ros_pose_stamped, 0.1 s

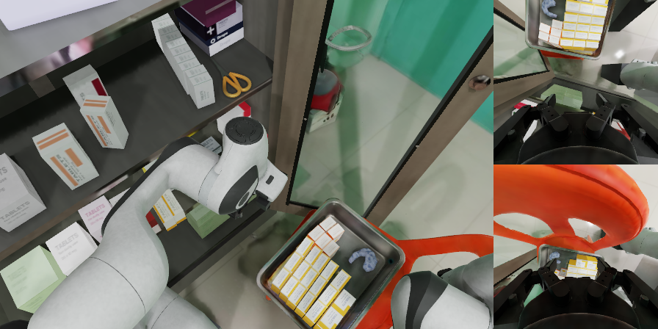R 341 -221 323, 1 2 -100, -100 -2 -2, 85. L 339 245 314, 4 0 -100, -100 -2 -4, 85. Camera 19 31 1164, 41 28 -87, 57 -82 0
right_pose: {position: {x: 0.3413, y: -0.2206, z: 0.3231}, orientation: {x: -0.713, y: 0.701, z: 0.000, w: 0.011}}
right_gripper: {position: 0.0850}
left_pose: {position: {x: 0.3389, y: 0.2450, z: 0.3136}, orientation: {x: -0.713, y: 0.701, z: -0.016, w: 0.015}}
left_gripper: {position: 0.0850}

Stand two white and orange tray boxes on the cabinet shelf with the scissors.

right_pose: {position: {x: 0.3374, y: -0.2111, z: 0.3964}, orientation: {x: -0.716, y: 0.698, z: -0.003, w: 0.005}}
